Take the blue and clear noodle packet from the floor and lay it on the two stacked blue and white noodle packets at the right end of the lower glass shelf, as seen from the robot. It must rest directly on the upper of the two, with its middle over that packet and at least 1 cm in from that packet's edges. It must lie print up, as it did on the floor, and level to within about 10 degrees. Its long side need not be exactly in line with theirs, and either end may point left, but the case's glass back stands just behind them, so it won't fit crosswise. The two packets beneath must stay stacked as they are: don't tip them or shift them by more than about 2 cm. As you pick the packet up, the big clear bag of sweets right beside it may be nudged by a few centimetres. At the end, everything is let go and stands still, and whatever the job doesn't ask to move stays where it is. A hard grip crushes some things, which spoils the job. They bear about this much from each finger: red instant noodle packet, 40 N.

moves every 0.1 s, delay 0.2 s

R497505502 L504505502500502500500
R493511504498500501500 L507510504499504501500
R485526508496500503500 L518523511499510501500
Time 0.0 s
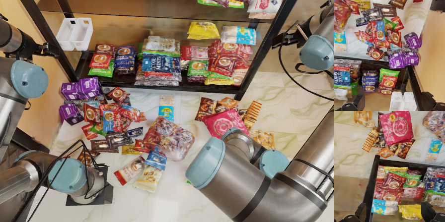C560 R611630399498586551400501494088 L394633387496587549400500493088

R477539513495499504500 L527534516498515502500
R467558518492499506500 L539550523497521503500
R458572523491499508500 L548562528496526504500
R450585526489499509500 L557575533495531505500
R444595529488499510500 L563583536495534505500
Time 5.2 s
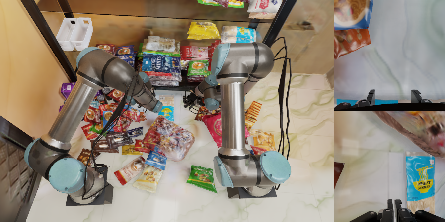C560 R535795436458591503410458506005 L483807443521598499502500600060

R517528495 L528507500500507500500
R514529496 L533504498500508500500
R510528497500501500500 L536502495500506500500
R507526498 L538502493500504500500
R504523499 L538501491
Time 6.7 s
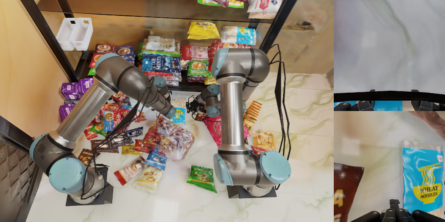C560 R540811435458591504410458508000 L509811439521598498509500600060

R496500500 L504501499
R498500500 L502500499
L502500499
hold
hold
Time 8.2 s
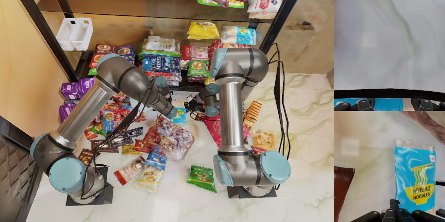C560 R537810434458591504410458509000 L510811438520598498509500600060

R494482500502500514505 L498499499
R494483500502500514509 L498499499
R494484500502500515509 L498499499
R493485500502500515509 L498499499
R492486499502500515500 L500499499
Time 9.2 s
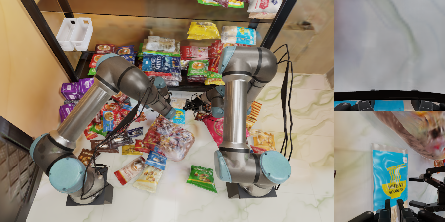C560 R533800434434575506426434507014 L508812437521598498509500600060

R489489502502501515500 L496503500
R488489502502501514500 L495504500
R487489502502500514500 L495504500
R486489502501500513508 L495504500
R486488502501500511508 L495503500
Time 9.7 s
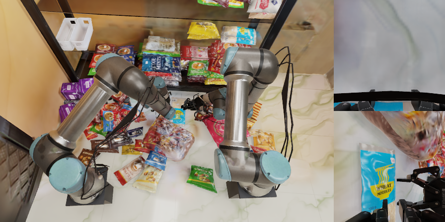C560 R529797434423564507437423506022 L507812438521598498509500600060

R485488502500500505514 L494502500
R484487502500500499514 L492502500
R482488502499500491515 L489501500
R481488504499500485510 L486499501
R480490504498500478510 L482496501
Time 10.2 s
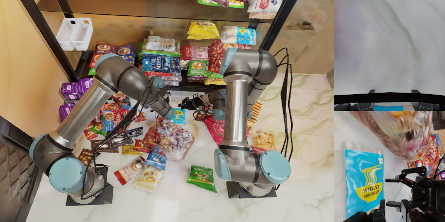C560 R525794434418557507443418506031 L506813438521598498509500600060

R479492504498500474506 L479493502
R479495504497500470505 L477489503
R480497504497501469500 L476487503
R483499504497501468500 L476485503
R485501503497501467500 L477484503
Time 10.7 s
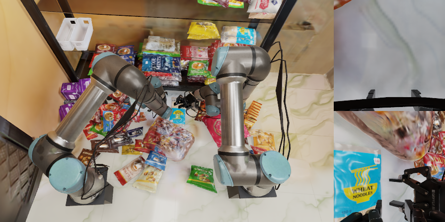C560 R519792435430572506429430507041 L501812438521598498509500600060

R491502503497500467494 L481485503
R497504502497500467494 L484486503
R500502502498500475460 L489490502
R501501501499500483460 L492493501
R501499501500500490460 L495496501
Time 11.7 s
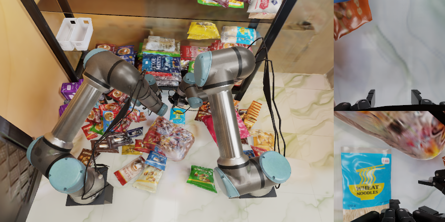C560 R514794435472596502404472509001 L493807439521598498509500600060

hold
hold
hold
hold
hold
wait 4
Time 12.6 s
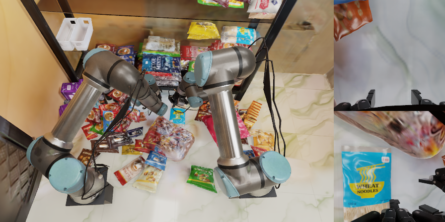C560 R515793436472596502404472509000 L493806439521598498509500600060

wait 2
R506501499 L503501500
R511502499500500501500 L505503500
R524503498500500503500 L511505500
R536504498501500505500 L515508499
R546507498501499507500 L520510499
R553509498501499508500 L523511498
R556514498501499509500 L525512498500499500500
R557519497501499509500 L527511498
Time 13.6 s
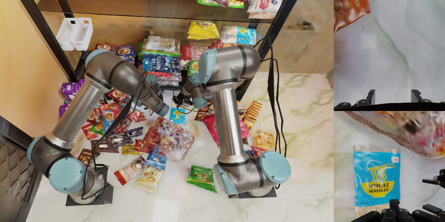C560 R521794435470595503405470509000 L495807439521598498509500600060

R552528497501499508500 L526510498
R547534497501500508500 L526509498
R534539498501500506500 L521507498
R523542498500500504500 L517505498
R512536499 L514504498
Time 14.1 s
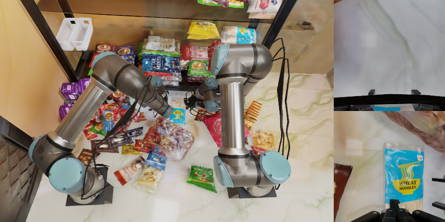C560 R538801435461592503408461508000 L504810439521598498509500600060

R504529501 L512503498
R497519501 L511502498
R492512501 L511502498
R489506501 L510501498
R488503501 L510501498
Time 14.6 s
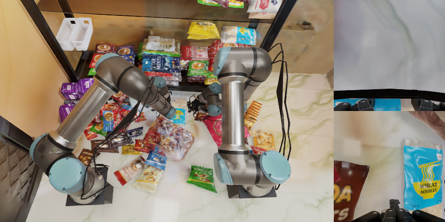C560 R542810435458591503409458508000 L509811438521598498509500600060

R489502502 L509501499
R490501502 L507501499
R493501501 L505501499
R495501501 L504501499
R496500501 L503501499
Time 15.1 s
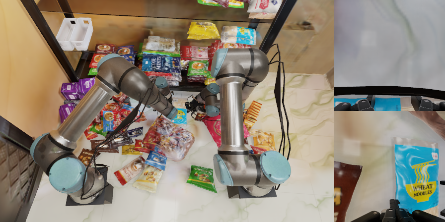C560 R539812435458591503409458508000 L511811438521598498508500600060

R497500500 L503500499
R497500500 L503500499
R497500500 L502500499
R497500500 L502500499
R497500500 L502500499
R497500500 L502500499
R497500500 L502500499
R497500500 L502500499
R497500500 L502500499
R497500500 L502500499
R497499500
R498497500 L501500500
R497494500 L500499500
R496491500
R495486500501500503500 L499499500
R494483501501500505500 L498499500
R493482501501500509500 L498499500
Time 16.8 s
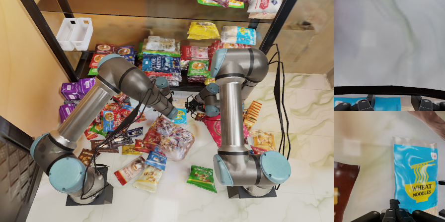C560 R539811435459591503409459508000 L511812438521598498508500600060

R493481502502500511500 L498499500
R493482502502500513514 L498499500
R493483502502500514505 L498499500
R493484502502500515509 L498499501
R494484502502500515509 L498500501
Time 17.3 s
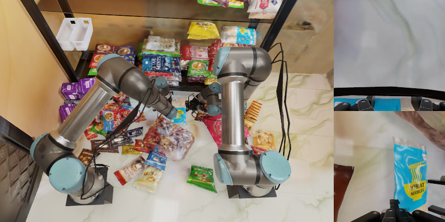C560 R537806435451587504413451508000 L510812438521598498508500600060

R492485502502499515509 L498500501
R492487501501499515500 L499500500
R492488501501499515512 L498501500
R491489500501500515509 L498501500
R492491500501500511507
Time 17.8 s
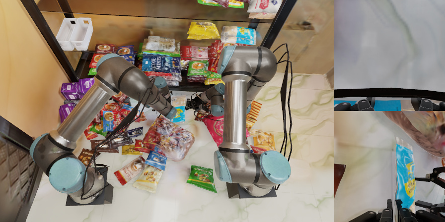C560 R536802436439579505421439506010 L509812439520598498508500600060

R494494500501500508500
R496497500500500505500
R498499499
R498500499
R499500500
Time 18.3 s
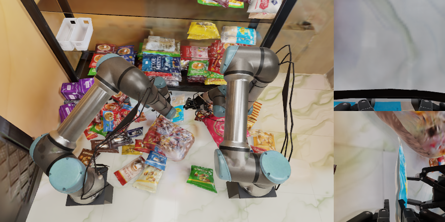C560 R534800436431572506428431506017 L508812439520598498508500600060

hold
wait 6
R497498500501500503505 L501500500
R494496500501500507505 L500501500
R490493500501500510505 L499501500
R488491501501500513505 L499502500
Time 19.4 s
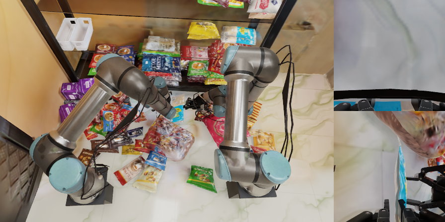C560 R533799436430571506429429506017 L508812439521598498508500600060

R486490501501500514500 L498502500
R485490501501500514500 L498503500
R485489501501500513508 L497502500
R485488501501500512508 L497502500
R483488501500500505514 L496502500
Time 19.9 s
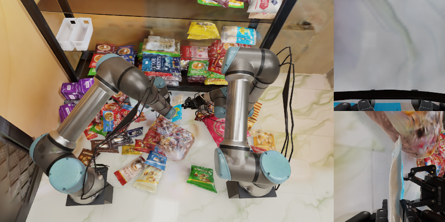C560 R530797436421561507439421505022 L507813439521598498508500600060

R482487501500500499514 L495501500
R480488502499500491515 L491500500
R479488502499500485510 L488499500
R478491503498500478509 L483496501
R478492503498500474506 L480493502
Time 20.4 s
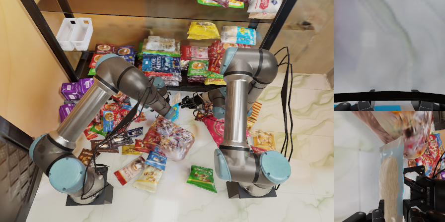C560 R525793436419559506441419505035 L506813439521598498508500600060

R479495503498500470500 L477489503
R479497503498500469500 L476487503
R482500503497500468500 L476485503
R484502503497500467500 L477484503
R491504502497500467494 L480485502
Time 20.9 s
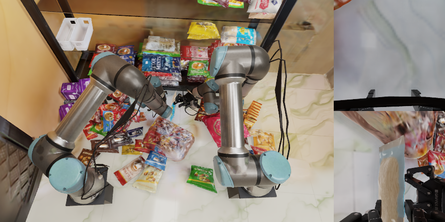C560 R519792437435576505424435506042 L501812439521598498509500600060

R498507501497500466494 L483486502
R503508500498501473460 L488490501
R504509500498501481460 L493493500
R504510500499501489460 L496496500
R503509498499501492463 L498497500
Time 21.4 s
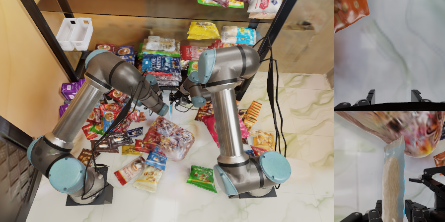C560 R515791437463593503407463507041 L495808440521598498509500600060

R504511498498501492469 L499498500
R500500500500500500484 L500500500
R500500500500500500485
R500501500500500500488
R500501500500500500492
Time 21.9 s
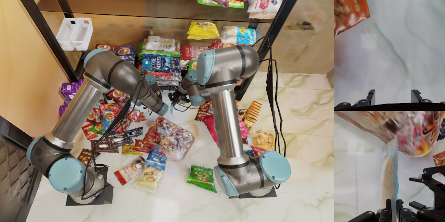C560 R513789437467594504406466507012 L494807440521598498509500600060

R500501500500500500494
R500501500500500500495
R500500500500500500504 L498495500
R500498500 L496489500
R501495500500500500507 L490479500
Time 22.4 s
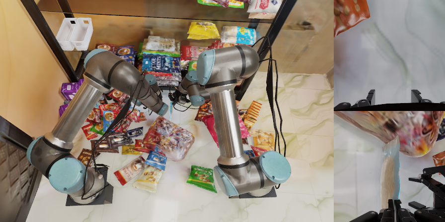C560 R513789438466594504406466507005 L494807440521598498509500600060

R501492500500500500507 L485469501
R499490500499500495523 L480463500
R497490501499500490519 L477459499
R495491501498500484534 L475460498
R493493502497501480532 L474461497
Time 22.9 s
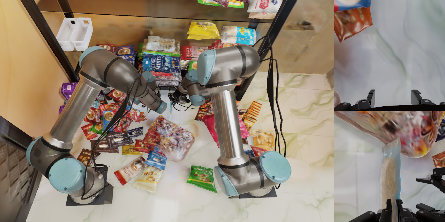C560 R513788437467594503406467507011 L491801440521598498509500600060

R494495502497501479534 L477468497
R494496502497501479524 L481474497
R496496502498500484518 L487483498
R497497501499500489508 L492489499
R498498501500500494505 L495494499
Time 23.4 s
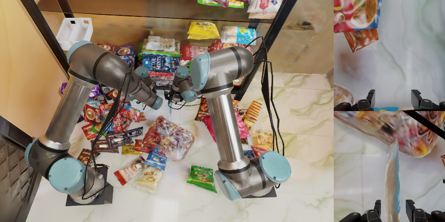C560 R512786437486599501401486508046 L484790439521598498509500600060

R499498501500500497500 L497497500
L498498500
hold
hold
hold
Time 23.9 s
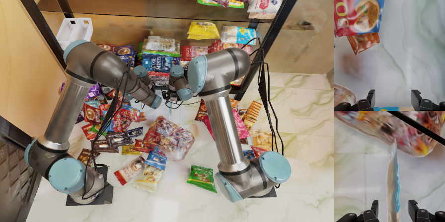C560 R511786437493600500401493508052 L483788439521598498509500600060

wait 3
R499503500500500499500
R498505500500500497500
R497511500500500496500
R497517499499500494500
R497521498499500494494
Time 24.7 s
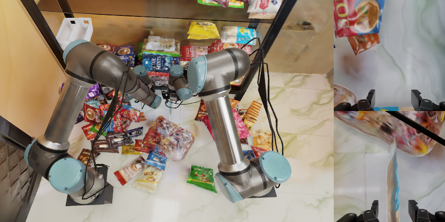C560 R511786438494600501401494508052 L482788439521598498509500600060

R498523498499500495494
R498520498499500496488
R499518498499500498488
R500513499500500499460
R500509499500500499460
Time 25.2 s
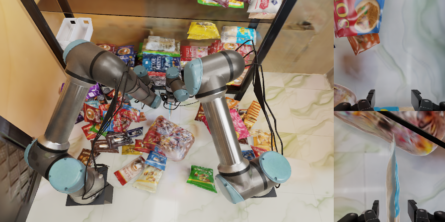C560 R510791438499600500400499508048 L482788439521598498509500600060

R500506499500500499460
R500504499500500499460
R500503499500500500467
R501503499500500500479
R501503498500500500480
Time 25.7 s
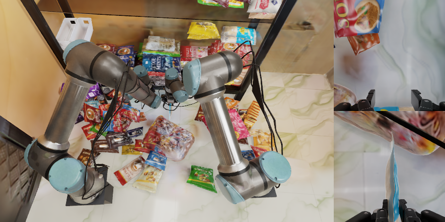C560 R510793438500600500400500508021 L482788439521598498509500600060

R501503498500500500480
R501503498499500500480
R501503498
R501503498
R501503498
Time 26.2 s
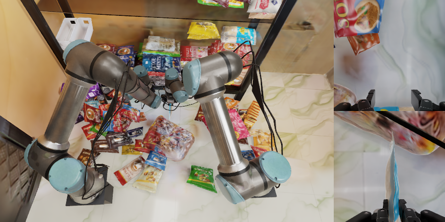C560 R510793438500600501400500508020 L482788439521598498509500600060

R501503498
R501503498
R501502498
R501502498
R501503498
R501503498
R501503498
R501503498
R501502498
R501502498
R501502498
R501503498
R501503498
R501503498
R503496497 L498492500
R505490496 L496483500
R510474493501502501490 L490463499
R514458491503503502490 L484445499
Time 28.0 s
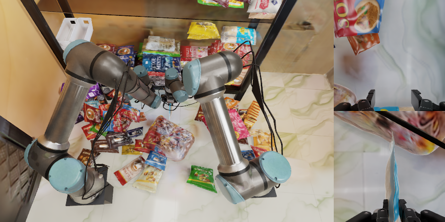C560 R510793438500600500400500508020 L482788439521598498509500600060

R521439489506507504490 L476429496
R527426487509510507490 L470419494
R534416485512514509490 L463414489
R539410484515517512490 L458413486
R543408485518521514490 L453416482
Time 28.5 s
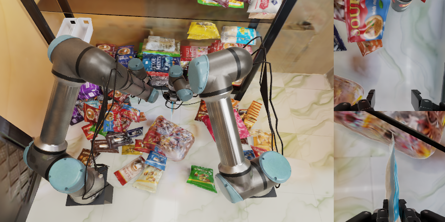C560 R515780435497600504401497513020 L477771438521598498508500600060

R546407485520523516490 L450420480
R549408487522525517490 L451429478
R551409489523527518490 L452437478
R553410492525528519490 L461451481
R555411494526529519490 L468462485
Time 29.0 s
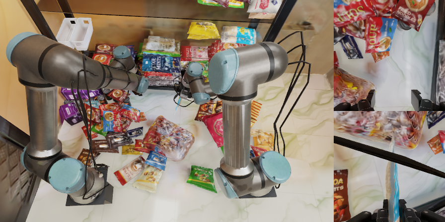C560 R528752431486596524408478532020 L464747433521598498508500600060

R557413497527530520490 L479476489
R558415500527531521490 L487485493
R560417504527531521490 L493492496
R561419508528532522490 L496496498
R563421514528532522490 L498498499
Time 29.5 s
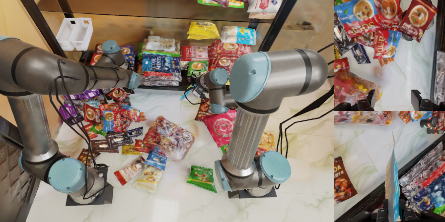C560 R544726430479582553428450548020 L455736429521598498508500600060

R564424518529532522490 L499499499
R566428526529532522490
R567431532529532522490
R567438542528531521490
R568444550526530520490
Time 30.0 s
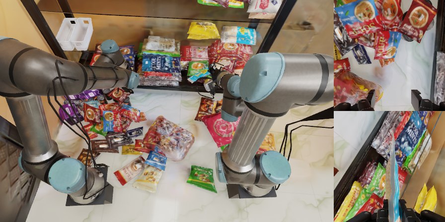C560 R563703436486558580459423549020 L455736429521598498508500600060

R565454561524527518490
R563462568521525517490
R556474572518520514490
R550483574515516511490
R540491568511512508490
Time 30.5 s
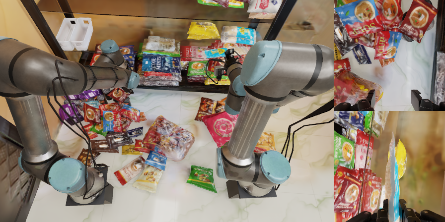C560 R582687452503534594490406534020 L455736428521598498509500600060

R533497562508509506490
R524500549505506504490
R517502537503504503490
R511502524502502501490
R507502514
